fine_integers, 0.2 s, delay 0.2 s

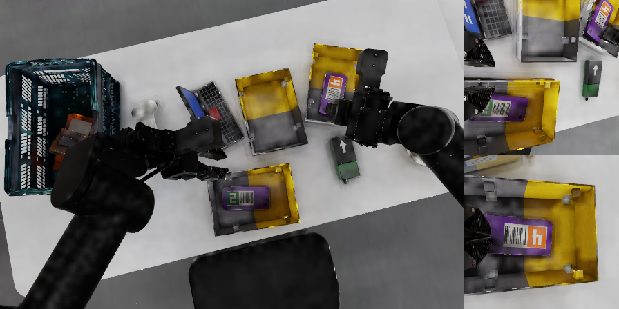R 525 -283 49, 31 -11 -94, -37 -93 -1, 0. L 452 40 146, -18 -52 -83, -98 8 16, 24. Camera 384 24 853, 11 -2 -99, -25 -97 -1
52525,-28312,4900,29895,-5738,5094,0,45224,4001,14608,18018,-18734,3592,2428

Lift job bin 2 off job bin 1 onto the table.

52516,-28309,4892,29890,-5742,5089,0,44673,2821,13699,17912,-18287,3623,2268
